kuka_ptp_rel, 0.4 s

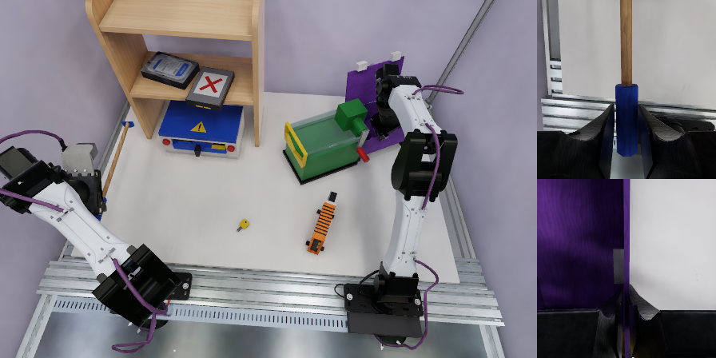R joints 1 131 119 -65 25 61, 483 -337 107, 22 -41 -88, -89 -45 -1, 4. L joints 55 55 61 -74 24 45, 135 418 202, 53 5 -84, 10 -100 0, 21. Camera -180 0 888, 52 2 -85, 6 -100 2

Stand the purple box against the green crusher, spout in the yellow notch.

R: PTP_REL {A1 0.06, A2 0.04, A3 -0.09, A4 0.03, A5 -0.06, A6 0.02}
R: GRIP(0.0)
L: PTP_REL {A1 0.74, A2 -2.48, A3 -11.77, A4 9.39, A5 0.48, A6 0.39}
L: GRIP(0.0)
